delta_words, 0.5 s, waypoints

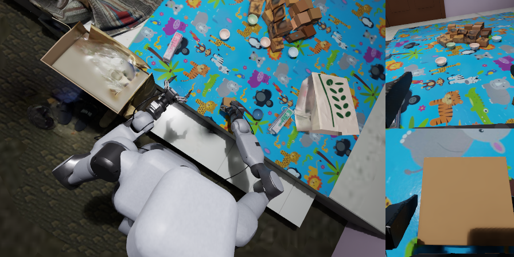R 394 1229 292, 4 79 61, 100 0 -6, 100. L 62 906 319, 65 22 72, 74 4 -67, 100. Camera 1253, 11 99 9, 99 -11 0

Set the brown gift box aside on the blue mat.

R right 2 down 5 away 2 tipaway 0 close 32
